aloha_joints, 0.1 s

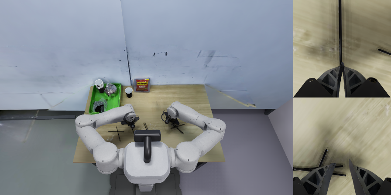R joints -19 -36 -6 -98 -15 3 71, 384 -212 41, 0 0 -100, 73 69 0, 29. L joints 20 -48 8 -100 23 -6 -71, 371 123 39, 4 1 -100, -34 94 0, 3. Camera -195 12 1309, 56 -2 -83, -1 -100 1
[0.351, -0.843, 0.143, -1.751, 0.409, -0.109, -1.245, 0.04, -0.338, -0.637, -0.110, -1.703, -0.260, 0.051, 1.233, 0.35]

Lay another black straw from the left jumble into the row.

[0.358, -1.052, 0.119, -1.603, 0.364, -0.066, -1.285, 0.00, -0.362, -0.521, -0.083, -1.714, -0.191, 0.171, 1.205, 0.37]
